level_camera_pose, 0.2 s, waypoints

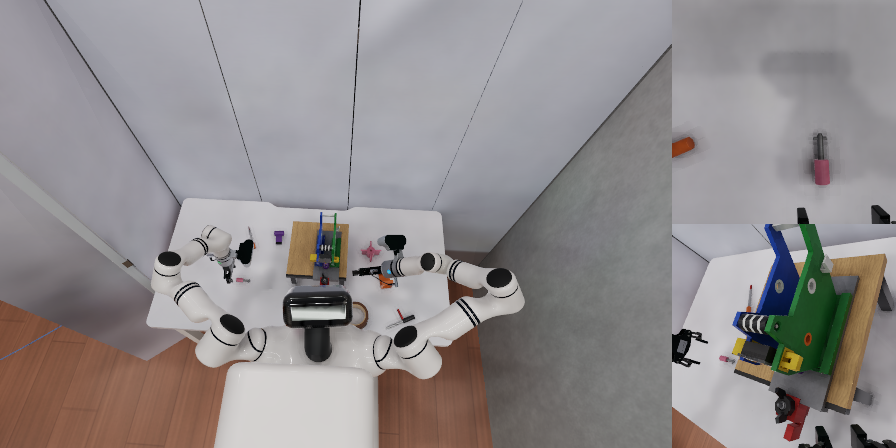R 85 1216 476, -62 75 21, 78 56 29, 22. L -407 1374 536, -8 100 1, -5 1 -100, 54. Camera 1465, 0 88 48, 100 0 0
R521804369438575521578556529022 L398843384492600501495501400054

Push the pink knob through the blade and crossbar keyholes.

L398847384492600501496501400055
